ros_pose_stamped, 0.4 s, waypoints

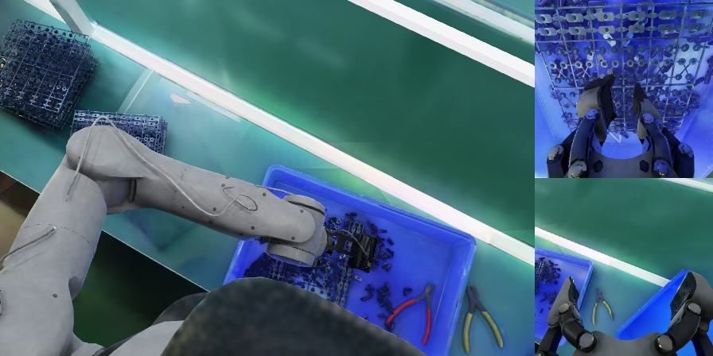R 461 -441 299, 75 33 -57, 39 -92 -2, 121. L 300 -13 35, 5 -24 -97, -97 -24 0, 20. Camera 181 38 977, 22 12 -97, 49 -87 0
right_pose: {position: {x: 0.4614, y: -0.4409, z: 0.2988}, orientation: {x: -0.868, y: -0.173, z: -0.454, w: 0.102}}
right_gripper: {position: 0.1206}
left_pose: {position: {x: 0.3001, y: -0.0129, z: 0.0350}, orientation: {x: 0.781, y: -0.612, z: 0.095, w: 0.077}}
left_gripper: {position: 0.0197}

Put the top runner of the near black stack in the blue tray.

left_pose: {position: {x: 0.3013, y: -0.0135, z: 0.1125}, orientation: {x: 0.781, y: -0.612, z: 0.099, w: 0.079}}
left_gripper: {position: 0.0702}
